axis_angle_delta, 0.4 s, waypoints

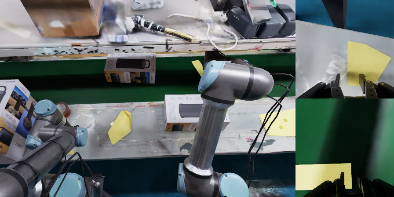R 733 -400 11, 5 -16 -99, -95 -32 1, 32. L 280 429 34, 0 0 -100, -23 97 0, 44. Camera -96 10 972, 56 0 -83, 0 -100 0

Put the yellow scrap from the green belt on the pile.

right position: 0.2 -0.3 -0.8; rotation: -0.03 -0.10 -0.99 0.3; gripper: 3.2
left position: 0.0 0.0 0.0; rotation: 0.41 0.56 0.72 0.1; gripper: 4.4
